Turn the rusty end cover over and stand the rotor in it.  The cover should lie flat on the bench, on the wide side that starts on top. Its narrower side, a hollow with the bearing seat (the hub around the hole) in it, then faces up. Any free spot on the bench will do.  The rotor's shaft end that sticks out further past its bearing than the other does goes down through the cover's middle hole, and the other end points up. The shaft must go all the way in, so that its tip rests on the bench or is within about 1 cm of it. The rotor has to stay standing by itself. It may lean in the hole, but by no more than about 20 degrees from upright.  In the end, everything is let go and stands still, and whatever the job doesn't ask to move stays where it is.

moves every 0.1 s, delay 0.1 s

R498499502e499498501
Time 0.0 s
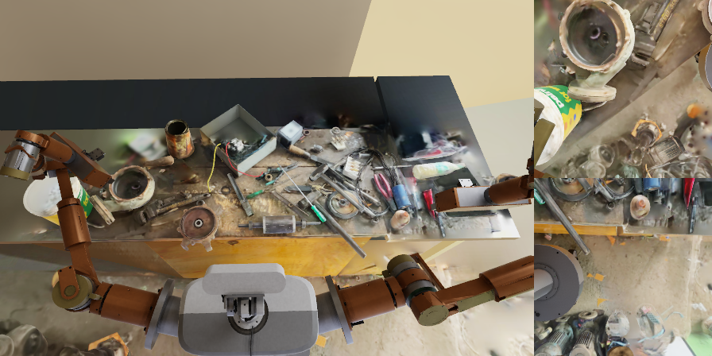C560 R622684336503596528600496504084e685664313 L377700371500596528577518439084e335698373

R491498507500496499500e496493505
R483496514501492498500e492487510
R475495522501489497500e487480515
R467495529501486496500e482475520
R459497535501483495500e476471526
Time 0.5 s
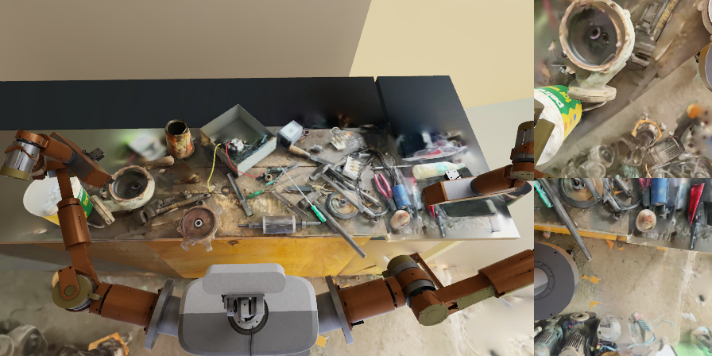C560 R611682345503595530598491518084e679657320 L377700371500596528577518439084e335698373

R451500540502481495500e470470532
R444504544502478494500e464469536
R437510547502475492500e457470541
R430517549502472491500e450473545
R424524549502469491500e445478547
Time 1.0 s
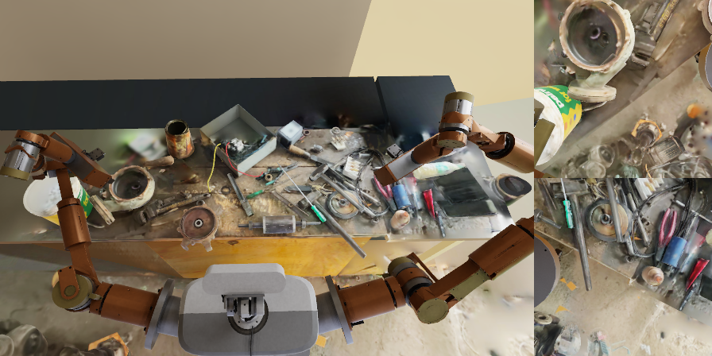C560 R580686369501594535579478557084e659643338 L377700371500596528577518439084e335698373

R420532546503468491500e440485549
R416541541503466491500e435492549
R412549535503463491500e431499548
R410556527504462491500e428507546
R410562517504461491500e426515543
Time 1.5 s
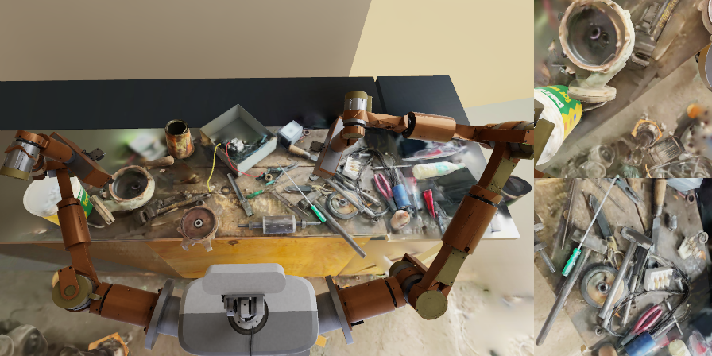C560 R535708389492592539524464590084e625641362 L377700371500596528577518439084e335698373

R410566506503460492500e427522539
R413567495503460494500e429527533
R417568485503460495500e431531527
R422566475503462496500e434534521
R428563466503463497500e438536515
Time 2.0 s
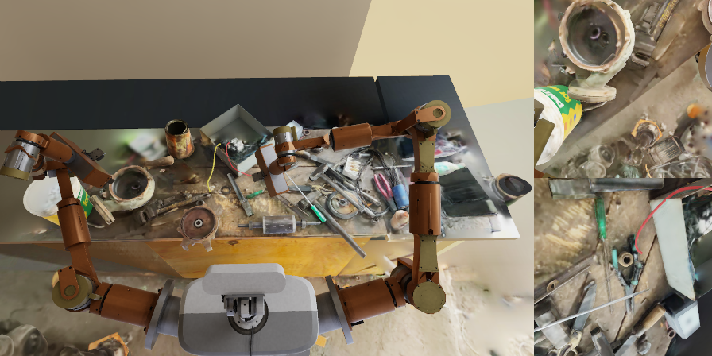C560 R491743385474591533455458579084e589654377 L377700371500596528577518439084e335698373

R435558460503465499500e444535510
R443551457503468500500e450534505
R451543457503472501500e456531502
R460535460502476501500e464526499
R470527466502481501500e472521498
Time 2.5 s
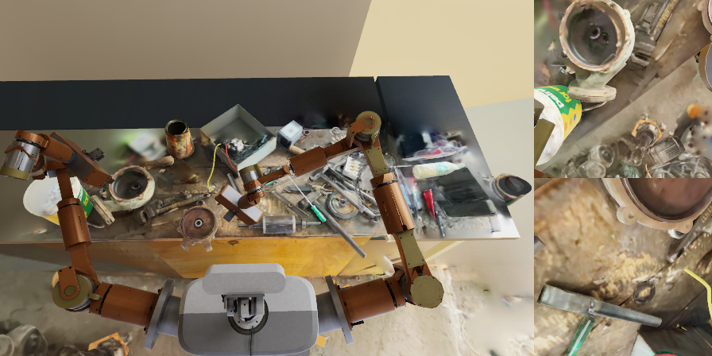C560 R463769363459589519420455540084e565670381 L377700371500596528577518439084e335698373

R479519474501487501500e480515498
R488510484501492501500e488508498
R495503494501497501500e496502499
R498500499
hold
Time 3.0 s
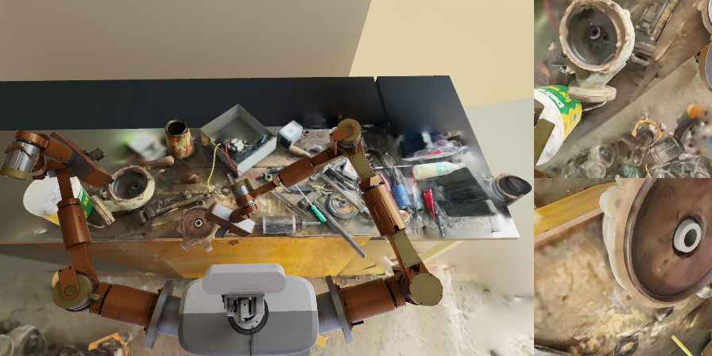C560 R457774356455588515417453529084e558676380 L377700371500596528577518439084e335698373

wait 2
R499505501501499504500
R499511501503499507500
R500514501503500508500
R499513501503500509500
R500509501502499506500
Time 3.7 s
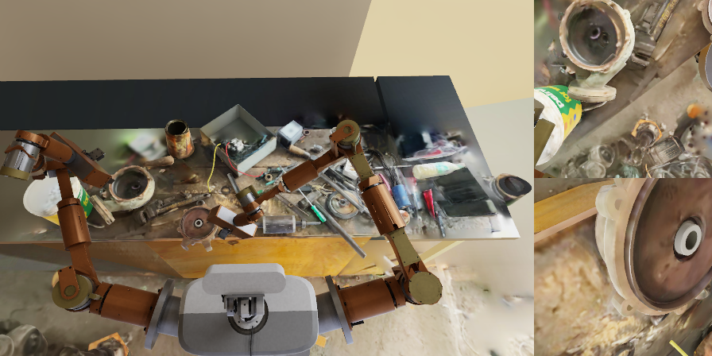C560 R456779357445581519423442527084e559681382 L377700371500596528577518439084e335698373

R496508501502499505482
R492509503503500506482
R491510503503500506493
R491510503502500507500
R491511502502499507500
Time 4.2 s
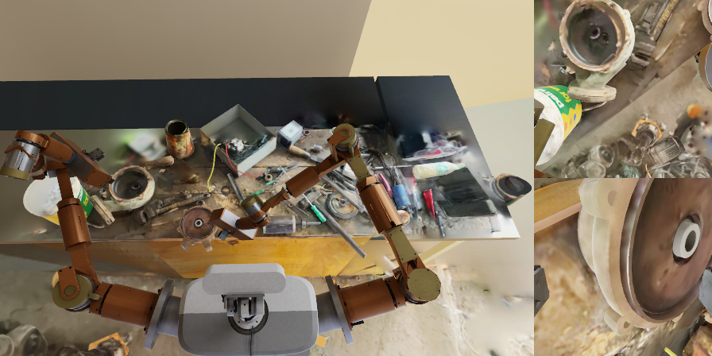C560 R452783359436574522430432525067e561691384 L377700371500596528577518439084e335698373

R495508501502499504500
R494507502503500507487
R490507503504500512487
R491508502504500512495
R496505501502500506460e509527501
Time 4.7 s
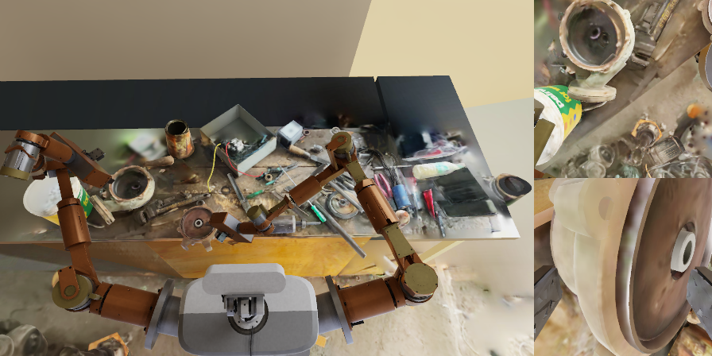C560 R448788360425561525442421520055e564704386 L377700371500596528577518439084e335698373

R500502500500500501460
R501500500500500500464
R500500500500500500467
R500500500500500500467
R500500500500500500467
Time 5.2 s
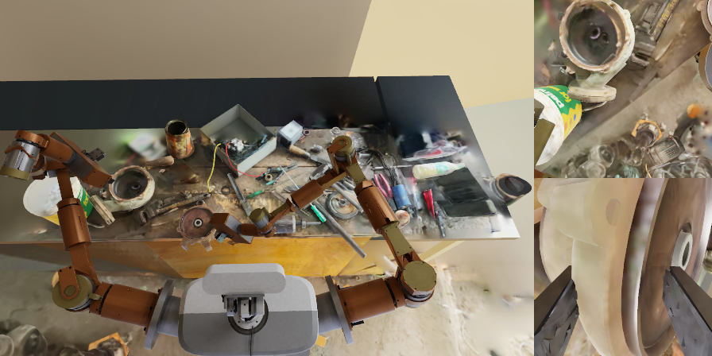C560 R448787359424559526444419520033e566709386 L377700371500596528577518439084e335698373

R500494500
R500488500
R500486500
R500486500500499500469
R500485500500499500470
R500485501501500500472
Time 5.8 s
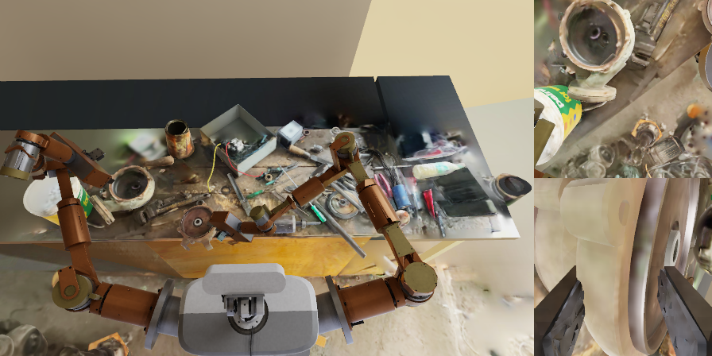C560 R448782359424560525443420521027e566704386 L377700371500596528577518439084e335698373

R500485501501500500473
R500485500500500500475
R499490500500500500476
R500490501505496499477
R501487501509493497478
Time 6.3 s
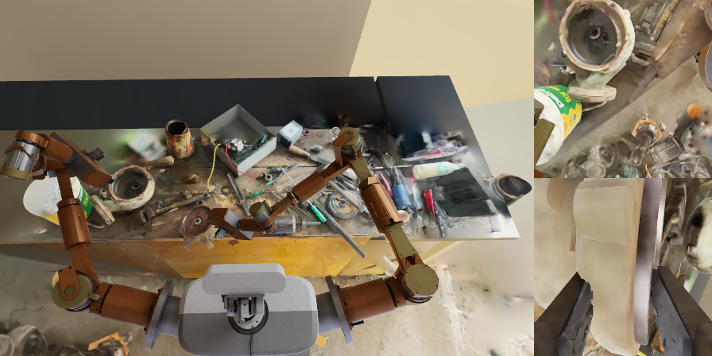C560 R449776359424560525442420517022e566697386 L377700371500596528577518439084e335698373

R501486501510493497479
R502486502509493497480
R504486503509492496481
R504485504510492497482
R505486504510493497483
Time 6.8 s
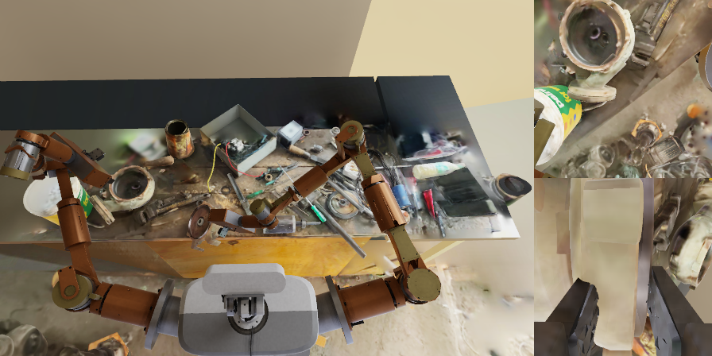C560 R452770360426562525435424495018e566684384 L377700371500596528577518439084e335698373

R505485504509493498483
R505486504509493498490
R504489504507495498490
R505490504506495498490
R506489505507494498490
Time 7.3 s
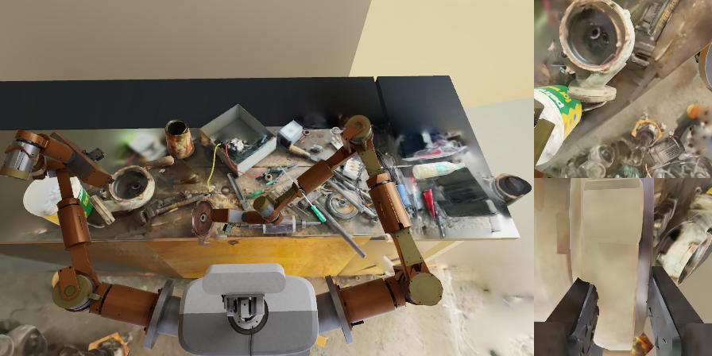C560 R455765362425562525434429477018e567672382 L377700371500596528577518439084e335698373

R507488506508494498490
R507488505507494498490
R503492503504497499490e501485494
R500496502
R498498500
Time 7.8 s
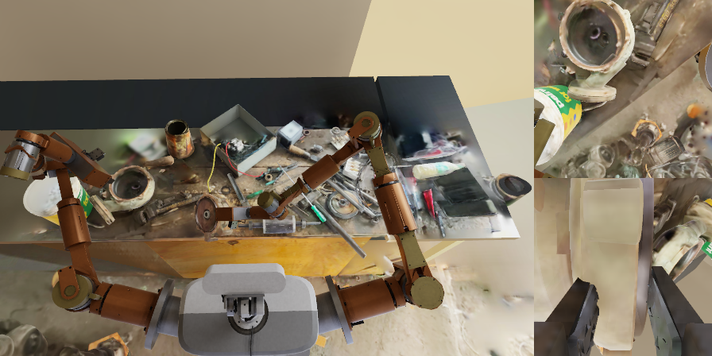C560 R457761363425562525434433466018e569664380 L377700371500596528577518439084e335698373

R498498500
R499498501
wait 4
R500500500518486494490
R500500500535471487490
R499499500541467485490
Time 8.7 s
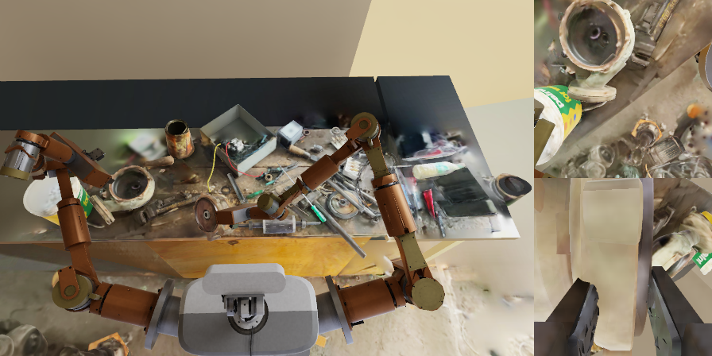C560 R457761363425562524440451437018e564658374 L377700371500596528577518439084e335698373

R499499500542467485490
R500499500542467485490
R500499500541467485490
R499499501541467485490
R499499500542467485490e474484468
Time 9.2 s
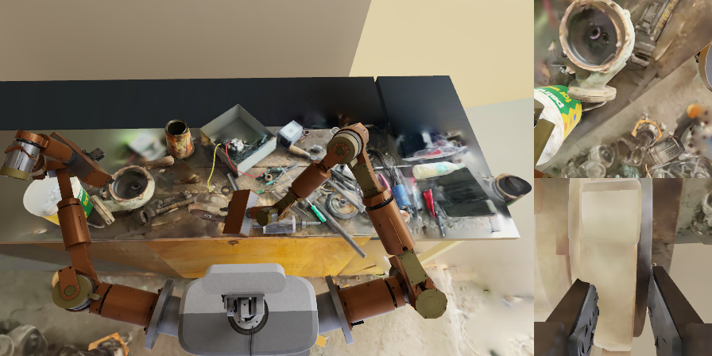C560 R457761363425562524492527404018e548641356 L377700371500596528577518439084e335698373

R500499501542467486490e476488471
R500499501541468486490
R501505502527484490490
R502511502513501495490e475506482
R504513503509507497490e479512490
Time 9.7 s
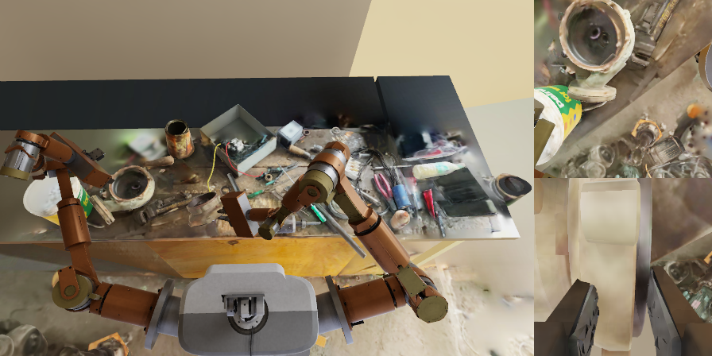C560 R458764363428562530535571438018e534637340 L377700371500596528577518439084e335698373

R503509502506505499490
R502509502507505499490
R502511503509506498490
R503514503509507497490e499526527
R502510502505505498490e504522527
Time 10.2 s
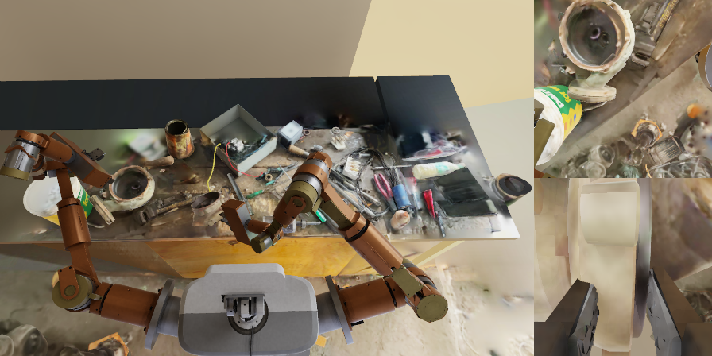C560 R459770363434559546532578447018e527646341 L377700371500596528577518439084e335698373

R502510502505506499490
R502511503509506498490
R503514503509507498490e502546536
R502511501505505499490e506538532
R502511501505506498490
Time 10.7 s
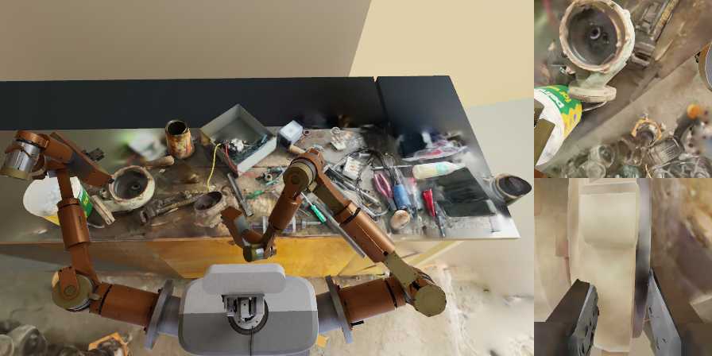C560 R459775364440554558530583453018e528664355 L377700371500596528577518439084e335698373

R502512502508507497490
R502515501509507498490e507568532
R502511500505505499490e510554526
R502512500
R501513501
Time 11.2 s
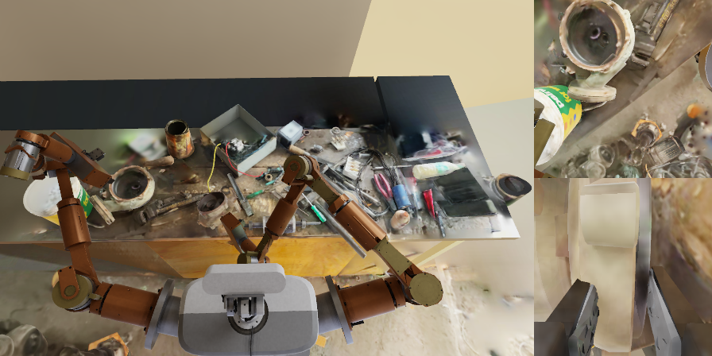C560 R459781365447549569529587460018e530686366 L377700371500596528577518439084e335698373

R501514501e509530512
R501512501e513534515
R501504502500500500514
R500497503500500500513
R499494504500500500520e509506507
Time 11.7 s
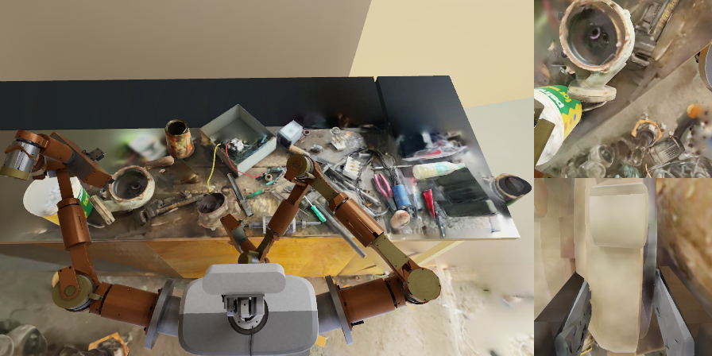C560 R459783365446548569529588462032e533695370 L377700371500596528577518439084e335698373

R498493503500500500512e510508508
R499494503500501500517
R499494503500501500513
R499494503500500500517
R499493504500500500513
